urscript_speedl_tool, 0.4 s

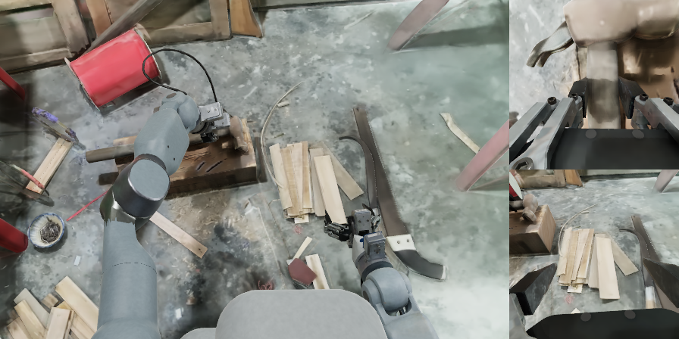R 247 1194 375, -15 57 81, 98 0 18, 101. L -109 1302 648, 23 93 28, 21 23 -95, 32. Camera 1441, 1 93 37, 100 -1 0

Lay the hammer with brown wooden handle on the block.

speedl(in_tool([0.000, 0.000, 0.000, 0.00, 0.00, 0.00]), a=5) # right
rq_move(0) # right
speedl(in_tool([0.000, 0.001, 0.002, 0.00, 0.00, 0.00]), a=5) # left
rq_move(255) # left
